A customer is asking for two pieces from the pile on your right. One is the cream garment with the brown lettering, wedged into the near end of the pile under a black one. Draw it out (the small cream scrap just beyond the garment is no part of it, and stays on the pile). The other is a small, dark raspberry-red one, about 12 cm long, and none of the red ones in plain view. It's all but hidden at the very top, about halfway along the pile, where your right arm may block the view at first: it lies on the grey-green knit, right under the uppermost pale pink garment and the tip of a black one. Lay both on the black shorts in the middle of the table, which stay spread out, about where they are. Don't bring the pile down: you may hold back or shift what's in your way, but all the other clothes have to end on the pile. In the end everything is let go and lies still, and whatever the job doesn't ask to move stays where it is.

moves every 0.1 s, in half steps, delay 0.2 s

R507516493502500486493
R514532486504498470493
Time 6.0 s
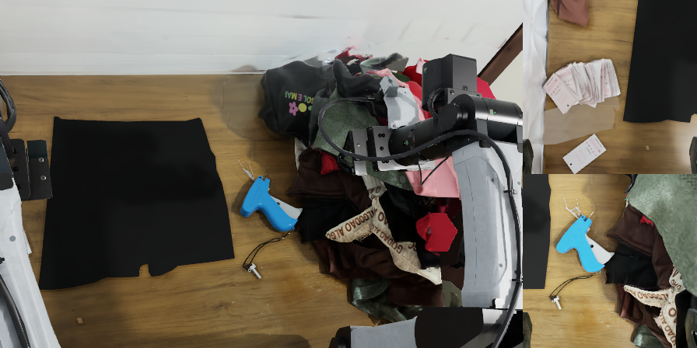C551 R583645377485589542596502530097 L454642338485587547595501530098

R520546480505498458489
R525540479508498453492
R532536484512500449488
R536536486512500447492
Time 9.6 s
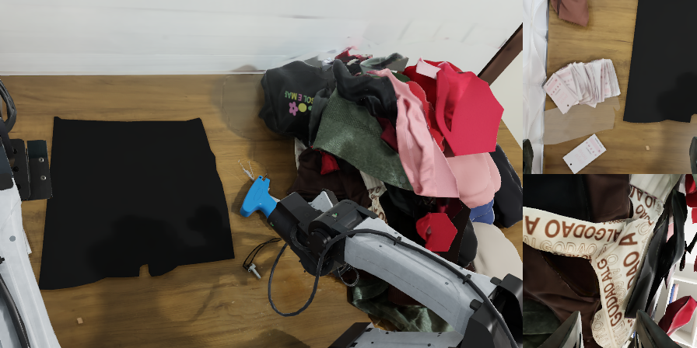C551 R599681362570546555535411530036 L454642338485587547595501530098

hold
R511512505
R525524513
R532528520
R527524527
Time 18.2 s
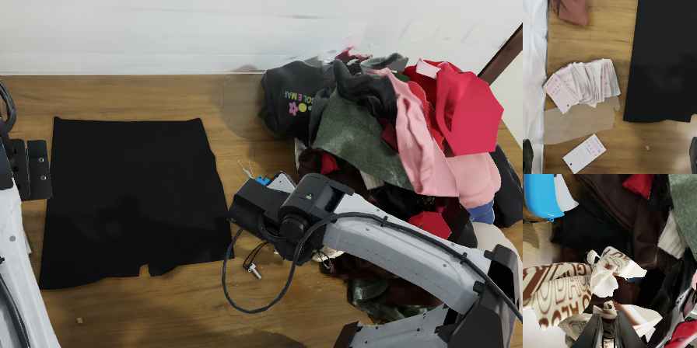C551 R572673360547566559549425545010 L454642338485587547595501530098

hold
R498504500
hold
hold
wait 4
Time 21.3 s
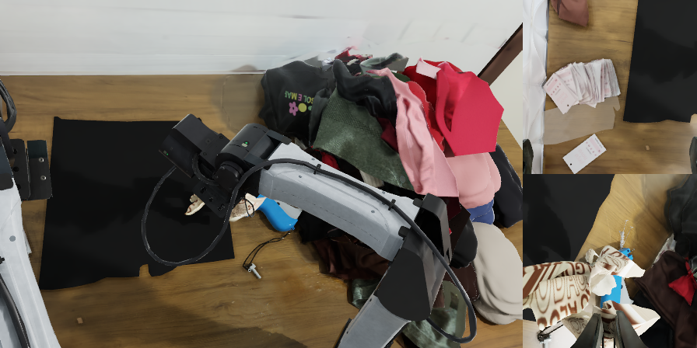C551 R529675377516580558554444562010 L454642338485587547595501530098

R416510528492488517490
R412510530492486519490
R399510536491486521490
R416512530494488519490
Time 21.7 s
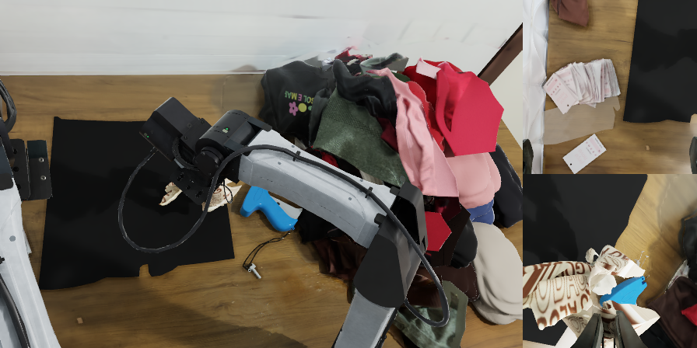C551 R517675381507582557554449567010 L454642338485587547595501530098

R414512530494488519490
R412512532492486519490
R397508540491486523490
R418510533492488519490
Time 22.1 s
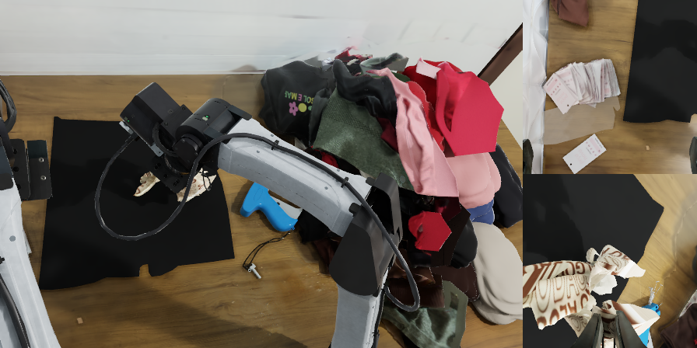C551 R507676384500583555553453571010 L454642338485587547595501530098

R420518531492488519490
R416522530492488519490
R405524537491486521490
R407542537492490517490
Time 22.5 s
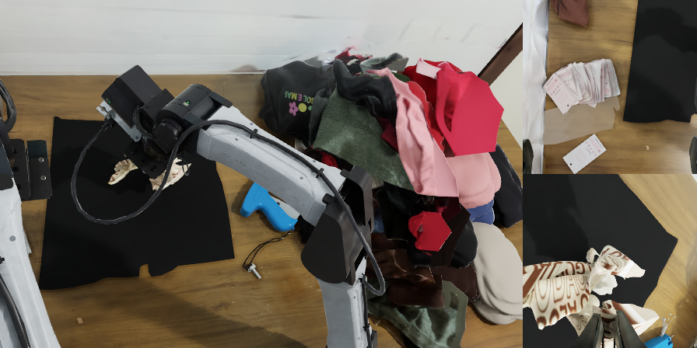C551 R496677388491585553552459575010 L454642338485587547595501530098

R422554533493492511490
R434556528495496507490
R455542519495496505490
R464536514497498506490
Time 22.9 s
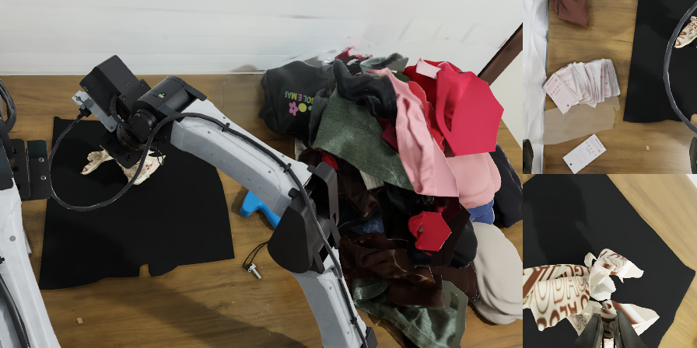C551 R484684394486585551552463577010 L454642338485587547595501530098

R468532512497498508490
R466536514497498508490
R466538516497498508490
R470540513497498506490
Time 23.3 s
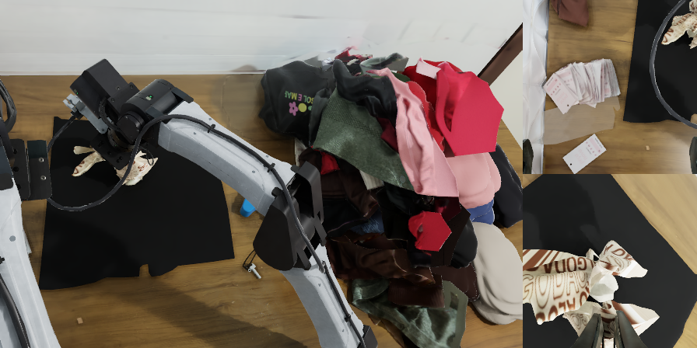C551 R482687395486585551551463577010 L454642338485587547595501530098

R475540509497498508490
R477536509497498508490
R481538508497498508490
R483536506497498508490
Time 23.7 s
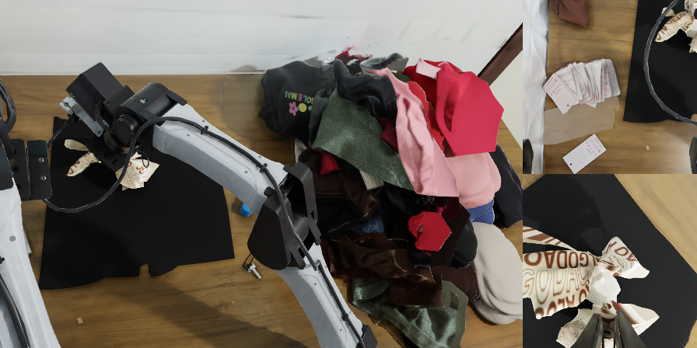C551 R481690395486585551551463577010 L454642338485587547595501530098

R483534504497498506490
R483520504497498508490
R481510506499498510490
R481510506499498510520
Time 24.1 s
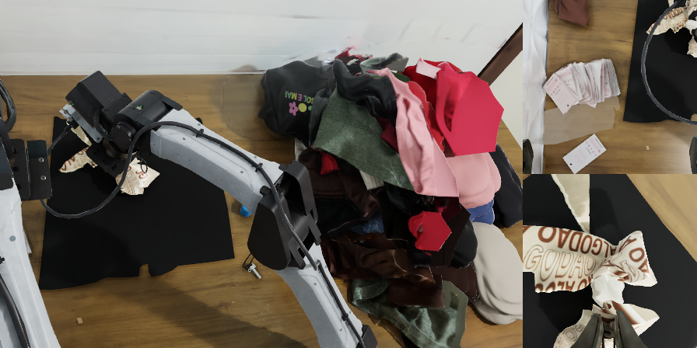C551 R481693395487586550551463577010 L454642338485587547595501530098

R483510504497498508520
R485508504497498508516
R486508502497498506500
R488508503
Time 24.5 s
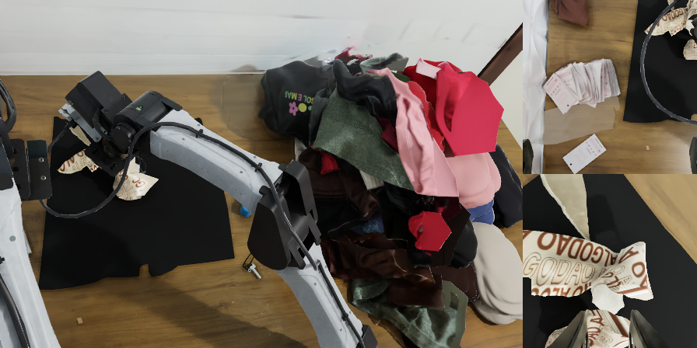C551 R480693395485585550551463578028 L454642338485587547595501530098

R494510501
R496510502
R500510502
R500510502
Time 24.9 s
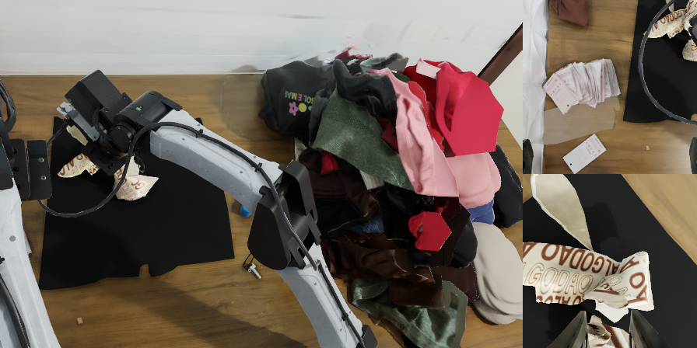C551 R479693395482585550552465578028 L454642338485587547595501530098

R502508502
R504506500
R506502501
R506500501
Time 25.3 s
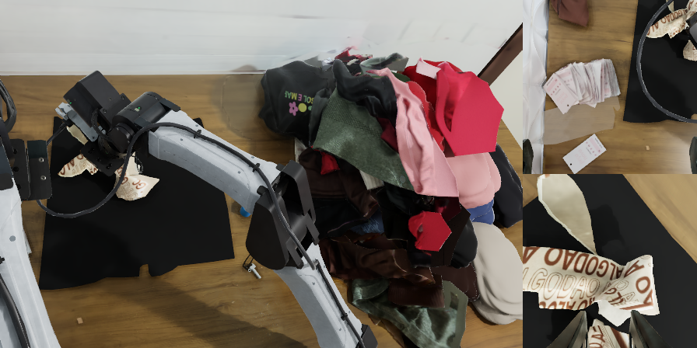C551 R478695396482585549552466578028 L454642338485587547595501530098

R506498501
R504498498
R504498498
hold
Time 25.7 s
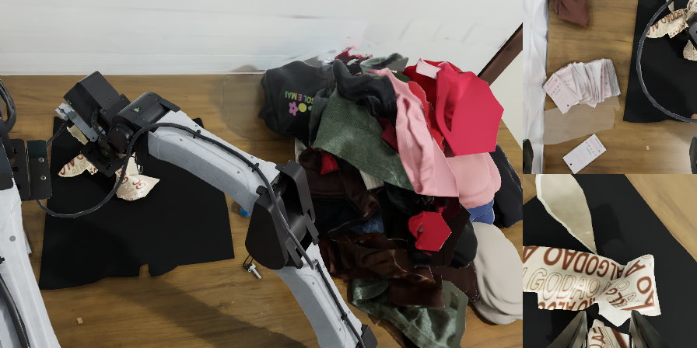C551 R478695396483585549552466578029 L454642338485587547595501530098

hold
hold
hold
hold
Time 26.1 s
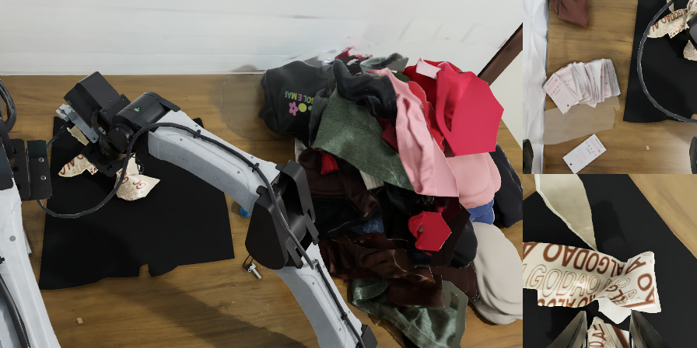C551 R479695395483586549551466579029 L454642338485587547595501530098

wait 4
R503470490
R509442479
R532412468502502502500
R557392464502506502500
R580396467502510502500
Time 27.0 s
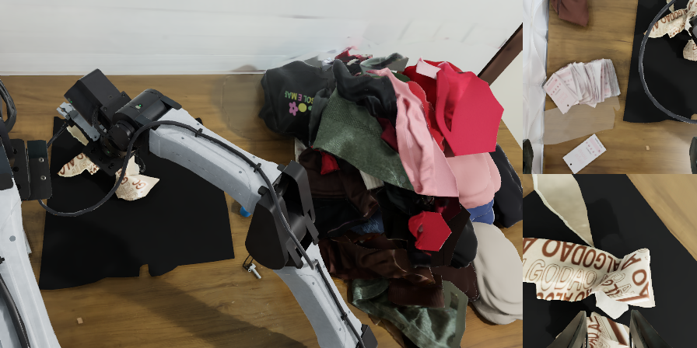C551 R480692395485586549551465578029 L454642338485587547595501530098

R591406477502512504500
R597434483500514504500
R574462491500512502500
R573472495500512502500
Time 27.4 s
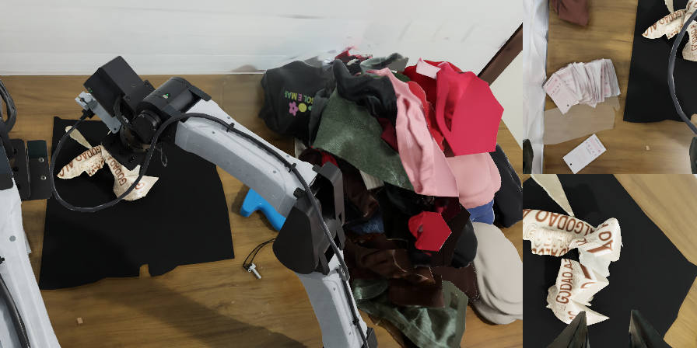C551 R493678391487586549554465576029 L454642338485587547595501530098

R573470493500512504500
R586462490500512504500
R565452494503510508500
R567450496505510509500
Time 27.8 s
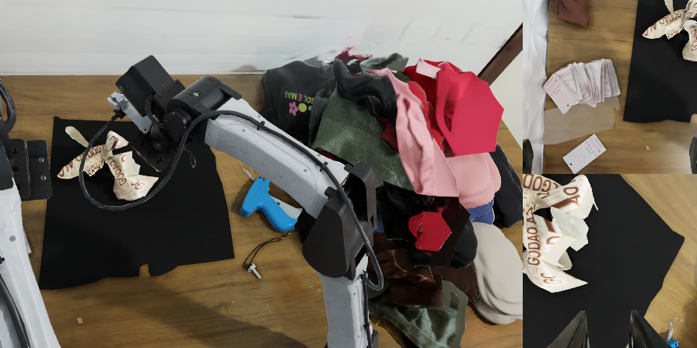C551 R504677390492587548557464574029 L454642338485587547595501530098

R572458490503510506500
R582464488500510504500
R566466490502508504500
R570464490502508504500
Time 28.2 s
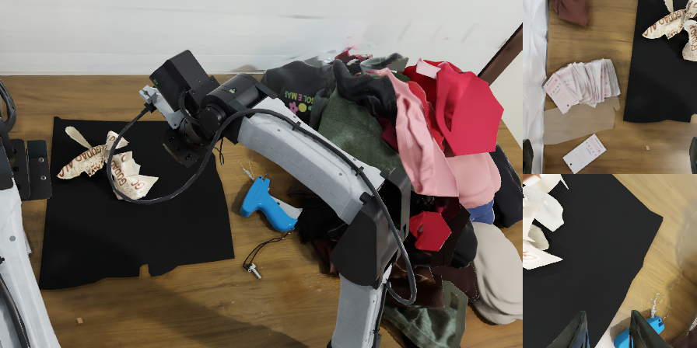C551 R516670391493586550562464569029 L454642338485587547595501530098

R574468485500506502500
R587470482498508502500
R570472484498506502500
R571472482498506502500
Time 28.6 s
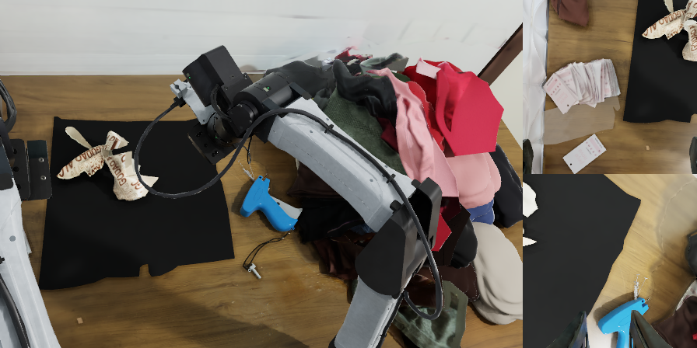C551 R528666392496586551567464565029 L454642338485587547595501530098

R571476480496504502500
R583478478496506502500
R569480480
R569476478496504502500
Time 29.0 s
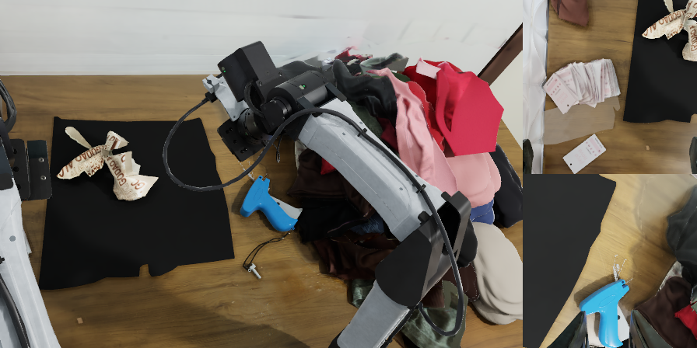C551 R540661392499586552570464561029 L454642338485587547595501530098

R569478478496502502500
R579480477494504501500
R565484477
R565484479496502504500
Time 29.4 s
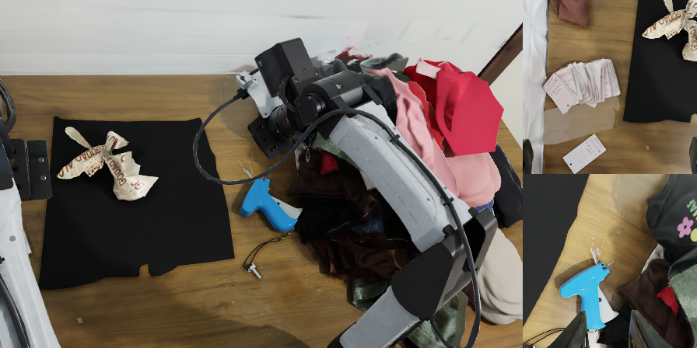C551 R552657392502586552574464557029 L454642338485587547595501530098

R566490484494502503500
R578492485494504503500
R562494485496502504500
R558496487494502503500
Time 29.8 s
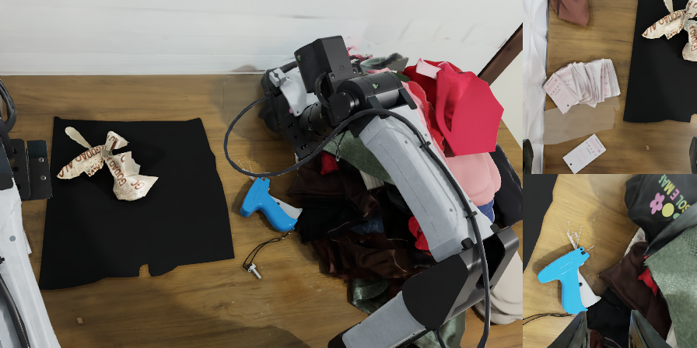C551 R565654393506586551577464552029 L454642338485587547595501530098

R559500491491502505500
R571502496489506505500
R557500497493504505500
R550498500493502507500
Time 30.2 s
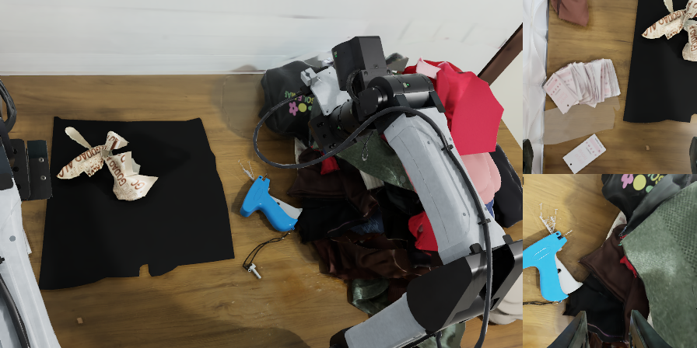C551 R576654394508588547580466549029 L454642338485587547595501530098

R548498506495502507500
R549498510495502509500
R547504512493504507500
R521506507495498507500
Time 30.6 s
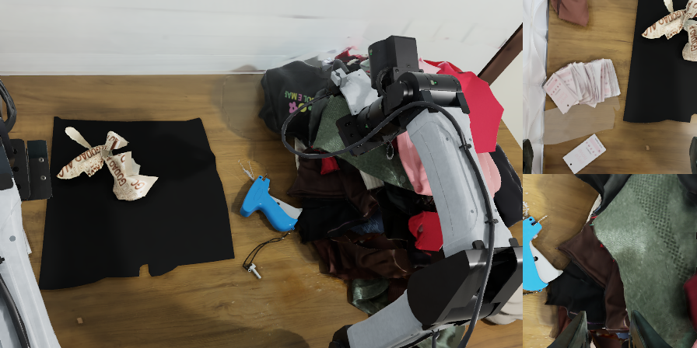C551 R587654395511589545583467544029 L454642338485587547595501530098

R512506503495496507500
R510504501497496506500
R512502503497498506500
R512502503497498506500
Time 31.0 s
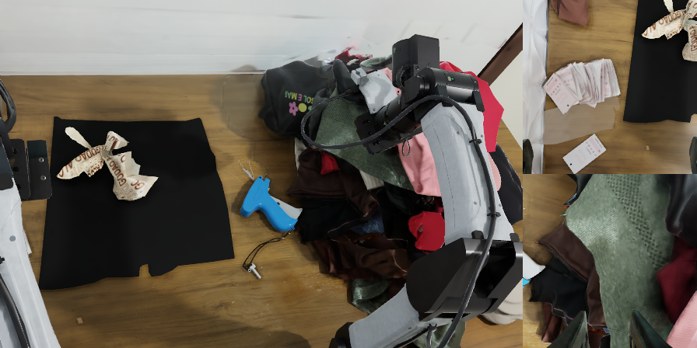C551 R593655397511590542585469543029 L454642338485587547595501530098

R508502503497498506500
R506502503497498508500
R504502502497498508500
R506502503497498506500
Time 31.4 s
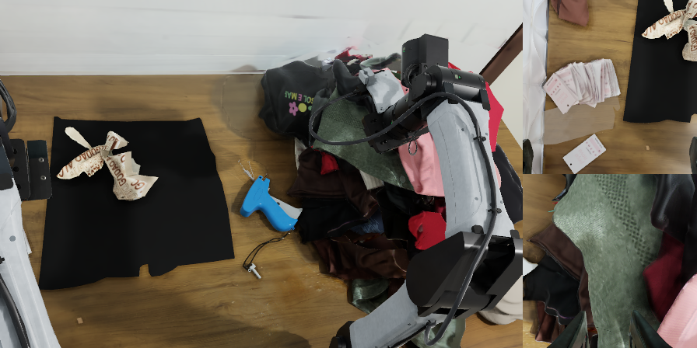C551 R597655398512590541586470542029 L454642338485587547595501530098

R500502500499498506500
R494502497499496506500
R490502497499496506500
R488502497499496506500
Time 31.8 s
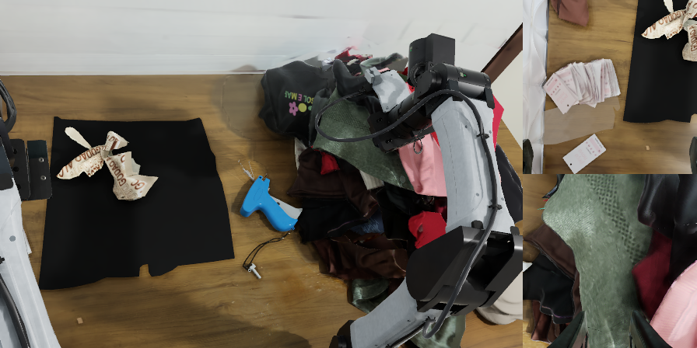C551 R599655399512591540586470541029 L454642338485587547595501530098

R488502497499496506500
R488502499499496506500
R490502497499496506500
R494500497
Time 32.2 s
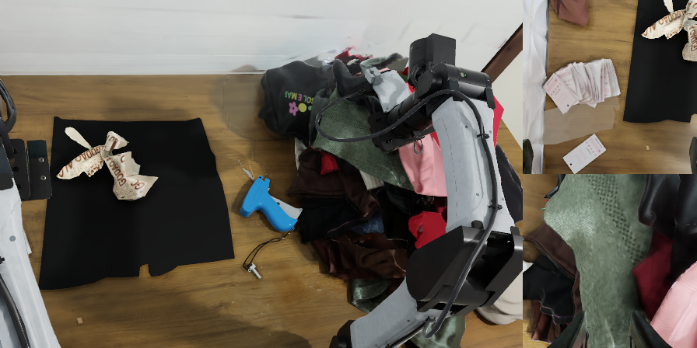C551 R598655399511591540586471542029 L454642338485587547595501530098

R496500498
hold
hold
hold
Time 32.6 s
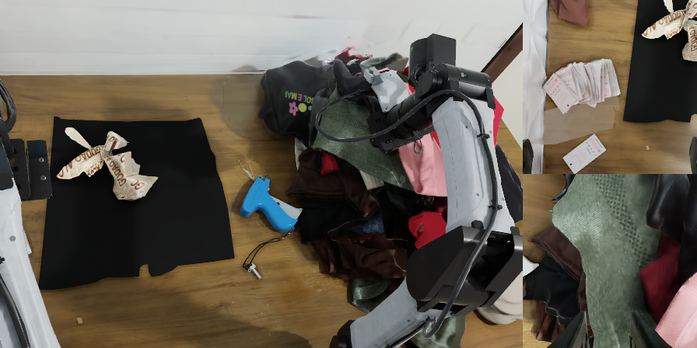C551 R598655398509591540586473543029 L454642338485587547595501530098

hold
R516504504
R529508507
R541510511
R540510517
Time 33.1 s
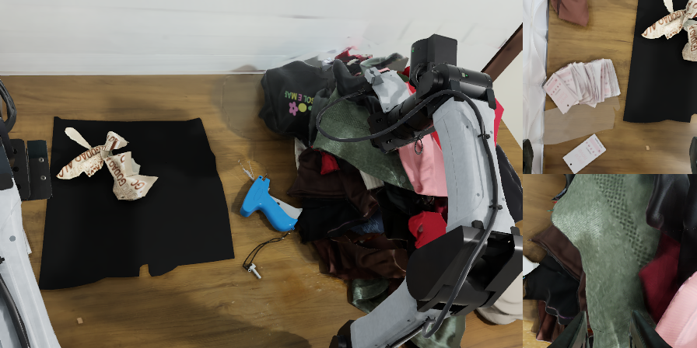C551 R601655398509591540587473542029 L454642338485587547595501530098

R538510523
R535510526
R537504529
R535496528506498499500
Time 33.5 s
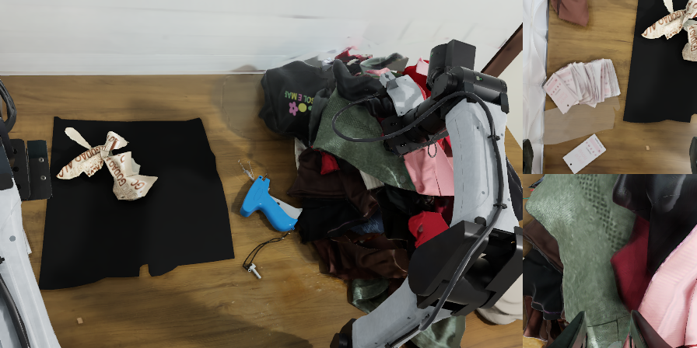C551 R606657399508592538587475542029 L454642338485587547595501530098

R529498528506498497500
R523508527505500495500
R519514526505500495500
R517518526505502495500
